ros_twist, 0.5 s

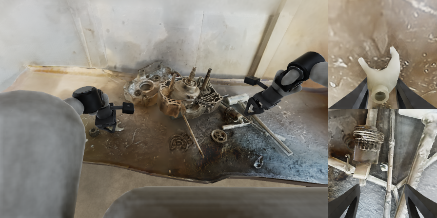R 521 -297 71, 15 28 -95, 55 -82 -16, 57. L 470 273 21, 2 -7 -100, -97 -24 0, 33. Base. Camera 62 58 550, 70 0 -72, 1 -100 0

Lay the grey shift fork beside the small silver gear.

right_twist: {linear: {x: 0.001, y: -0.004, z: -0.002}, angular: {x: -0.01, y: 0.00, z: -0.01}}
right_gripper: {position: 0.017}
left_twist: {linear: {x: 0.002, y: -0.002, z: 0.000}, angular: {x: 0.00, y: -0.01, z: -0.01}}
left_gripper: {position: 0.044}
cmd_vel: {linear: {x: 0.000, y: 0.000}, angular: {z: 0.000}}
